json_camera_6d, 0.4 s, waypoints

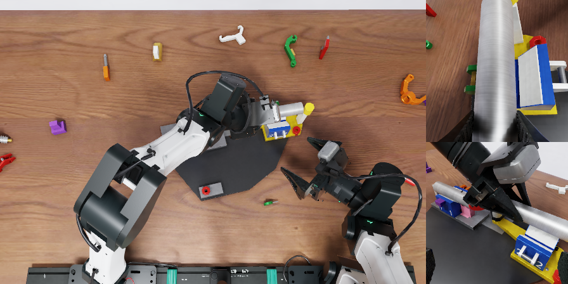R 192 32 794, -71 -55 43, 68 -68 26, 94. L 118 -68 892, 68 -10 72, 17 99 -2, 30. Camera 908, 0 -32 -95
{"right": {"position": [0.192, 0.032, 0.794], "rotation": [-0.153, -0.476, -0.866, 0.683, -0.684, 0.256], "gripper": 0.094}, "left": {"position": [0.118, -0.068, 0.892], "rotation": [0.710, -0.139, -0.690, 0.170, 0.985, -0.023], "gripper": 0.030}}

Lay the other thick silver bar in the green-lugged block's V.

{"right": {"position": [0.192, 0.032, 0.794], "rotation": [-0.153, -0.475, -0.867, 0.682, -0.686, 0.255], "gripper": 0.095}, "left": {"position": [0.116, -0.053, 0.908], "rotation": [0.727, -0.151, -0.670, 0.155, 0.986, -0.054], "gripper": 0.000}}
